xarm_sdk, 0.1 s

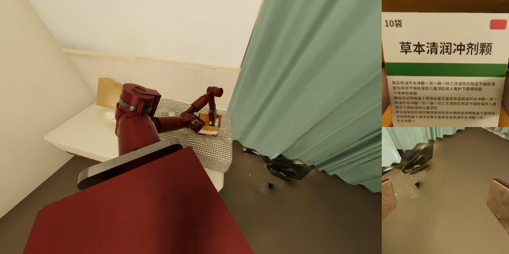R 603 -392 155, 80 3 -60, 3 -100 0, 74. L 528 563 146, 14 -24 -96, -66 -75 9, 66. Base. Head 63 45. Camera 39 67 794, 32 60 -73, 89 -45 2
right.set_servo_cartesian([603.1, -391.8, 155.3, -179.9, -52.9, 1.6])
right.set_gripper_position(850)
left.set_servo_cartesian([528.3, 562.9, 146.5, 174.7, -15.5, -39.8])
left.set_gripper_position(761)
base.move(0.0, 0.0, 0.0)
head.move(63.0, 44.9)

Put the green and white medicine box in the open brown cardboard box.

right.set_servo_cartesian([603.3, -391.6, 155.3, -179.9, -52.9, 1.7])
left.set_servo_cartesian([530.3, 563.5, 145.7, 175.0, -15.7, -39.9])
left.set_gripper_position(289)
